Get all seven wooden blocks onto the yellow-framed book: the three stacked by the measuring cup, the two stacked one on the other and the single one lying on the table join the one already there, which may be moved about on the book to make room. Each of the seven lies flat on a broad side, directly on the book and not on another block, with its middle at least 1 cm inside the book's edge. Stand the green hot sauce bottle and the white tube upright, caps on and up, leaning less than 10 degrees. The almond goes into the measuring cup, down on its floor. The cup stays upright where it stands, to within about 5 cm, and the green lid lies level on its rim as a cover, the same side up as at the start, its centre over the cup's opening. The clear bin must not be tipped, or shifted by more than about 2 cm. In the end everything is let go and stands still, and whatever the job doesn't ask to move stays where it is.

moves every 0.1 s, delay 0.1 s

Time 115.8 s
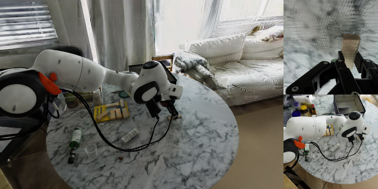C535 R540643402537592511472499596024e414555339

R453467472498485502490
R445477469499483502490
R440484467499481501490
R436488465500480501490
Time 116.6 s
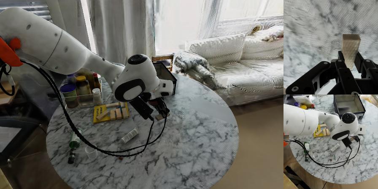C535 R521633392531593519447500585024e406525331

R451490478501486499490
R449489479501486499490
R446490481500485499490
R441491483500482499490
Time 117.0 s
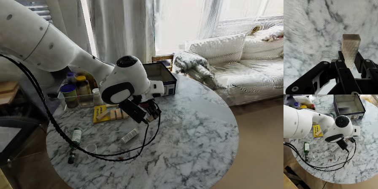C535 R508632389527593525434499575024e402515324

R438491485501482498490
R437491486501482498490
R437492487500482498490
R451493486500486497490
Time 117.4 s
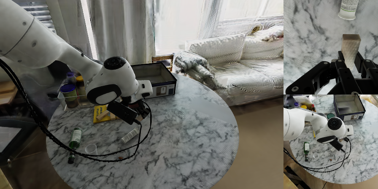C535 R493631390521593530421498562024e398508319

R452494488500487497490
R451495490500486497490
R446496492500484497490
R456496490500488497490
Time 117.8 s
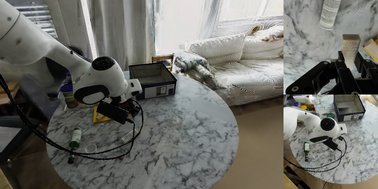C535 R480630392516593533413497550024e394504316

R456496491499487497490
R455497492499486496490
R450498495499484496490
R460498493499488497490
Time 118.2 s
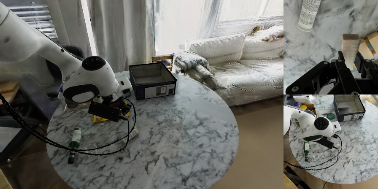C535 R470630395512593535408497539024e392501314

R460499496499487496490
R460499499500486496490
R456501503500484497490
R455502507500483497490
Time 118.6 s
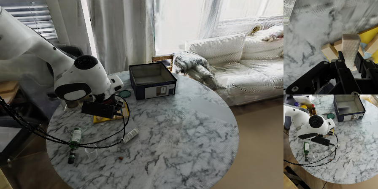C535 R459630400507593537403497525024e389500314

R456503510499483496490
R457504513499482497490
R469504505499487497490
R471506509499487497490
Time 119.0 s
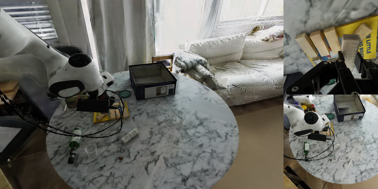C535 R446630409501592539400498507024e388499315

R471509513498485498490
R467511520498483498490
R473510517498486498490
R475516519499486498490
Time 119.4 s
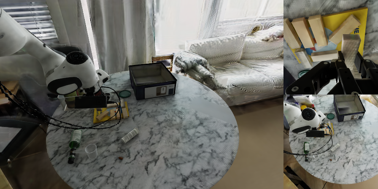C535 R439631414498592539400499496024e388500317

R477521518499486499490
R479525518499486499490
R485529513499489499490
R491530506499492499490
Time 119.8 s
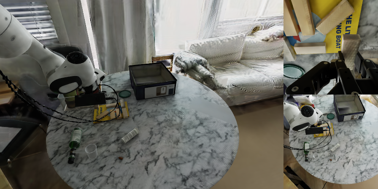C535 R432635422494592538401499485024e390503320

R496529501499495498490
R500524498499496498490
R501521497500497497490
R502518497500498496490
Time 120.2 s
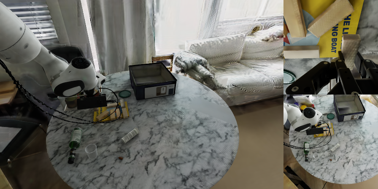C535 R430641424490592537402497481024e394507323

R502516496500498496490
R502516496500498496490
R502516496500498496490
R502516495500498496490
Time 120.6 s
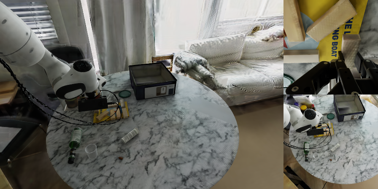C535 R430644424489592537402497480024e396510324

R502514495500498495490
R502511495500498495490
R502508495500498495490
R501506495500498496490
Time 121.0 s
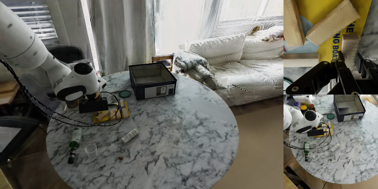C535 R430647424490592537402497480024e397511325

R502506494500498496490
R500505494499499497490
R500505494499499497490
R500504495499499497490
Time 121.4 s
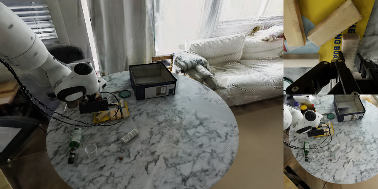C535 R431647424490592537402498479024e397511325

R500503495
R500503495
R500503495
R500502495
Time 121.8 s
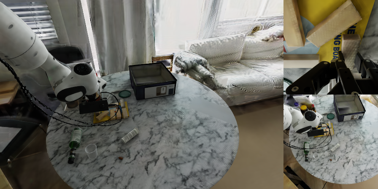C535 R430647424491592537402498479024e397511326

R500502495
R500502495
R501502495
R501502495
R500502495
R499502495
R499502495
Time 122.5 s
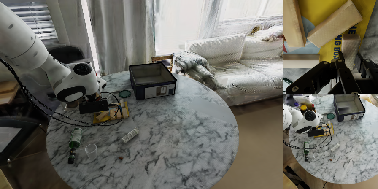C535 R431648424491592537402499479024e397511326

R499502495
R499501495
R499501495
R499501495
R498501495
R498501495
R498501495
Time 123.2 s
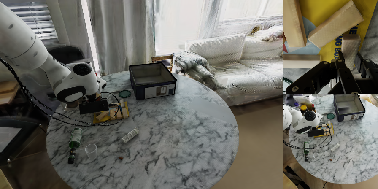C535 R431648424492593537402500479024e397511326

R499500495
R499500496
R499500496
R499500496
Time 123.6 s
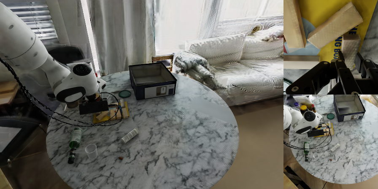C535 R431648424492593537402500479024e397511326

R499500496500500499515
R499500496500500500515
R499500496500500500515
R499499497500500500508
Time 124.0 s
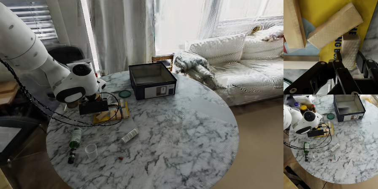C535 R431648424492593537402500479035e397511326

R499499497
R499499497
R499499497
R499499497
R499499497
R499499497
R500498498
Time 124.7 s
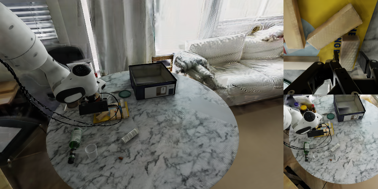C535 R431649423492593537402501479039e397511326

R500498498
R500497499
R500487498
R500476498
R498460489499501500500
R495446479
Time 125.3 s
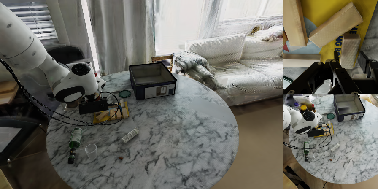C535 R432645424494592538402503479039e394508325

R490452464496501502500
R488461452494501502500
R486473445493501501500
R487483455494500501500
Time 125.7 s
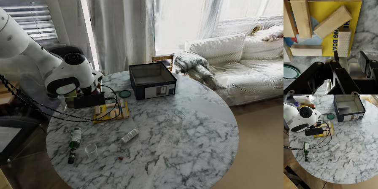C535 R431633415495593535402503480039e386500318

R486487455494500501500
R486489455495500502500
R486488451495501502500
R488489459495501502500
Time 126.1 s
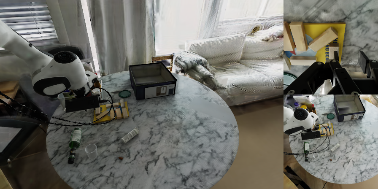C535 R428631402496595531402502481039e378494314

R488488458495500501500
R487487456495500501500
R486486452495500501500
R488487460496501501500
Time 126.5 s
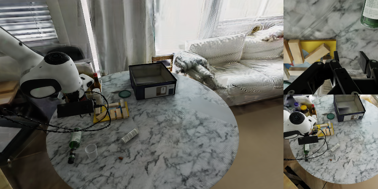C535 R426630392496596527402502481039e370491311

R488487459496501501500
R488487458495501501500
R488487453495500501500
R490487461496500501500
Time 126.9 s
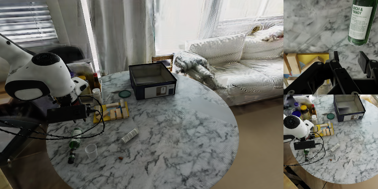C535 R423628378497597522402501483039e359488307

R490491463496501501500
R490495467497501501500
R490499469497500501500
R491500474
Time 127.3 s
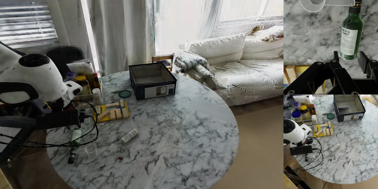C535 R422627368499598519401502483039e351487305

R492504483
R493506491
R495507497
R497508501500501502500
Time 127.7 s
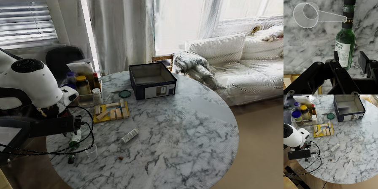C535 R420629362498599517401501483039e349486305

R499508503
R500510504
R500512505
R500511505
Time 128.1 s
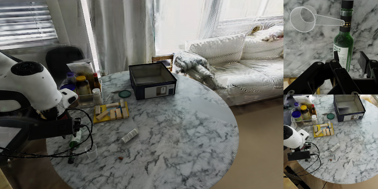C535 R419631360498599516401501483039e350486305

R500508506
R500505507
R500503507
R500502507
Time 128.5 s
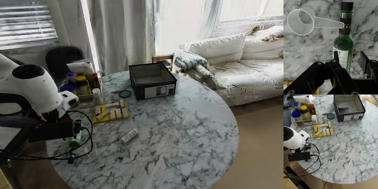C535 R419633360498599516401500484039e352487305

R500502507
R500502507
R500502507
R500502507
R500501507
R501500507
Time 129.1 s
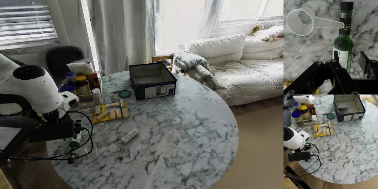C535 R419633360497599516401500484039e353487305

R501499505
R501499504
R500499503
R500499502
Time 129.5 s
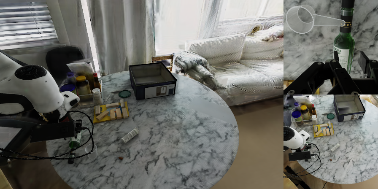C535 R419634361497599517401500484039e354487306

R500499502
R500499502
R500499502
R500499502
R500499502
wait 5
R500500500500500500535
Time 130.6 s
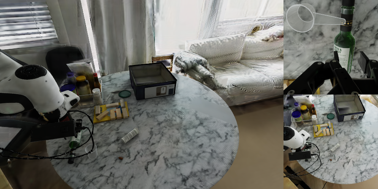C535 R419633362497599517401500484039e354487306

R500500500500500500535
R500500500500500500533
R500500500500500500523
R500500500500500500513
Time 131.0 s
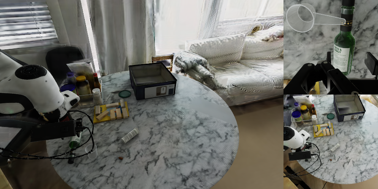C535 R419633362497599517401500484070e354487306

hold
hold
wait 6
R500510502
R499520505
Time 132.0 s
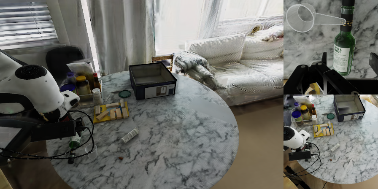C535 R419634362497599517401500484074e355487306

R499520505
R498524505
R499524505
R500523505
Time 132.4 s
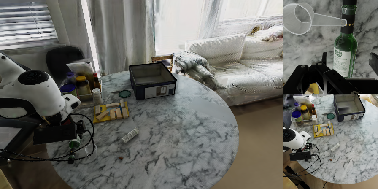C535 R419639363498598517401500484074e362488308

R500517505
R500515504
R501512504
R501511503
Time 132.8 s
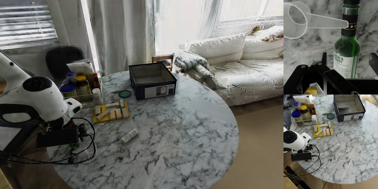C535 R418644364497598518401500485074e368490309

R501510502
R501510502
R501510502
R501511502
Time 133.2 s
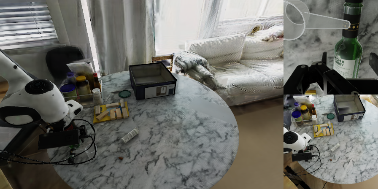C535 R418647365497598518401500484074e372491310

R502508501
R502505500
R502503500
R502501500
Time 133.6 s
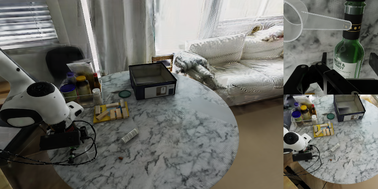C535 R418649365497598518401500484074e375492311

R502500499
R502500499
R502500499
R502500499
R502500499
R502500499
hold
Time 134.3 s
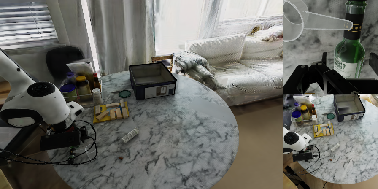C535 R418649365497598518401500483074e375492311

hold
hold
hold
hold
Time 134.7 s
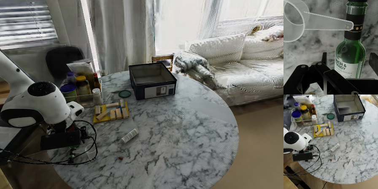C535 R418649365497599517401500484074e375492311

hold
hold
R500500499500500500460
R500500500500500500460
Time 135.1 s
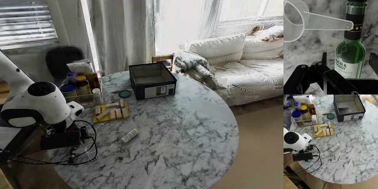C535 R419649365497599517401500484071e375492311

R500500499500500500460
R500500500500500500460
R500500500500500500460
R500500499500500500460
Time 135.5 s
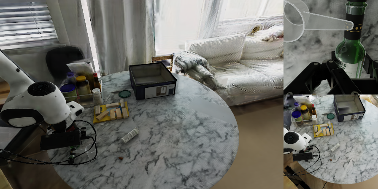C535 R419649365497599517401500484047e375492311

R500500499500500500460
R500500499500500500460
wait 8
R491500498
R483499496
R480490496
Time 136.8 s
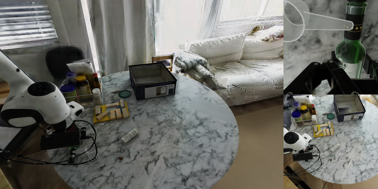C535 R418649365498598517401500485047e374492311

R479482495
R483468495496502502490
R488455496492505505490
R489452498487509508490
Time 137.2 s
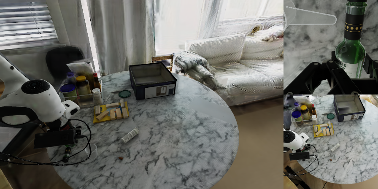C535 R412645366494599516401496487047e368490310

R490454499483512509490
R492462499481515510490
R492469501480516511490
R491476502480517512490
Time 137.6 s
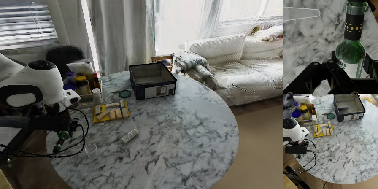C535 R409635367487599503401487499047e358488308

R491480504480517513490
R490484507480516514490
R490486509480516515490
R490488511480516516490
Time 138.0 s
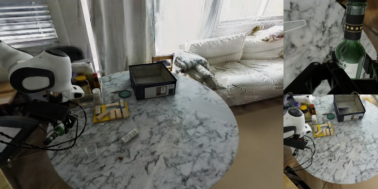C535 R406629367473595486405476521047e363489309

R490489511480517516490
R490489511480517516490
R490489511480517516490
R490488511480516516490
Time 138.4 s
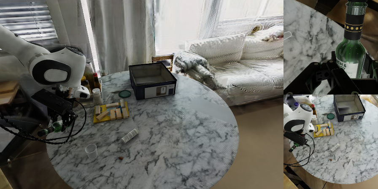C535 R403627369458588477413469540047e373492311

R490487511479516515490
R490487511479515515490
R490486511479515515490
R490486511479515516490
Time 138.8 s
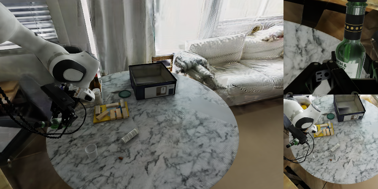C535 R399625372440575470428467561047e386498314

R489485512479515516490
R488483513479516517490
R486482515480517517490
R486481515480517517490
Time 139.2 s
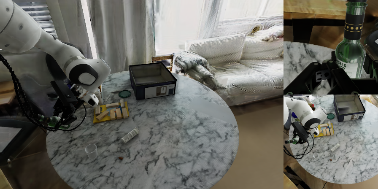C535 R397623374427560468443472578047e395506318

R486480515480517517490
R487480515480516517490
R487480515480516517490
R488482515480516517490
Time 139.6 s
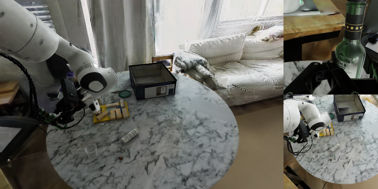C535 R394622376415545471459480589047e402512320

R488483515480516517490
R489489514481515516490
R490494513483514516490
R493502511488510513490
